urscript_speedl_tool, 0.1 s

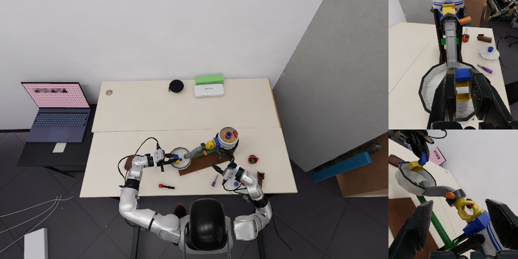R 91 877 274, -84 2 54, 39 -68 63, 69. L -103 914 292, 93 27 24, 25 1 -97, 16. Camera 1116, -1 90 44, 100 1 0

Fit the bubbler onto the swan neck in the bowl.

speedl(in_tool([0.000, 0.000, 0.000, 0.00, 0.00, 0.00]), a=5) # right
rq_move(36) # right
speedl(in_tool([-0.016, -0.008, 0.017, -0.01, 0.07, 0.02]), a=5) # left
rq_move(254) # left
